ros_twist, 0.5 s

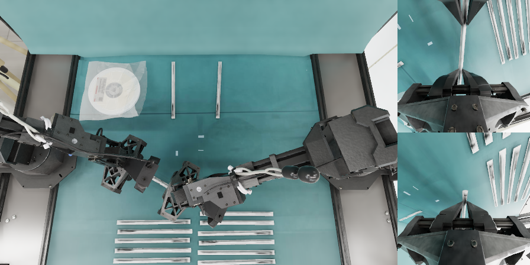R -104 63 60, 8 31 -95, -90 43 6, 7. L -45 170 61, -9 -19 -98, -91 42 0, 7. Camera -156 -16 796, 29 1 -96, 1 -100 -1

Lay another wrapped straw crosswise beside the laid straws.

right_twist: {linear: {x: -0.065, y: -0.007, z: -0.005}, angular: {x: 0.00, y: -0.01, z: 0.37}}
right_gripper: {position: 0.005}
left_twist: {linear: {x: -0.109, y: 0.006, z: -0.005}, angular: {x: -0.01, y: 0.01, z: 0.39}}
left_gripper: {position: 0.005}
